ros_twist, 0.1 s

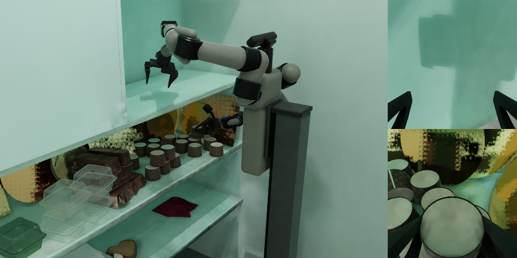R 463 -237 102, 92 18 -35, 19 -98 1, 60. L 395 151 430, 29 2 -96, -66 -72 -22, 89. Camera -742 1469 858, 55 -76 -34, -81 -59 0

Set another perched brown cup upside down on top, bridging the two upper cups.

right_twist: {linear: {x: 0.010, y: 0.036, z: 0.042}, angular: {x: 0.00, y: 0.00, z: 0.00}}
right_gripper: {position: 0.059}
left_twist: {linear: {x: 0.000, y: 0.000, z: 0.000}, angular: {x: 0.00, y: 0.00, z: 0.00}}
left_gripper: {position: 0.089}
